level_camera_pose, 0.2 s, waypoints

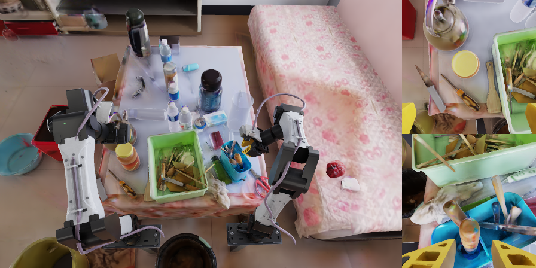R 197 783 435, -69 72 -6, 0 8 100, 29. L -292 636 402, -2 88 47, 100 2 2, 94. Camera 998, 2 84 54, 100 -2 0
R549696359431572494500508600029 L427659350498588547600502502094

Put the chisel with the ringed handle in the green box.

R547699358428569493499509600029
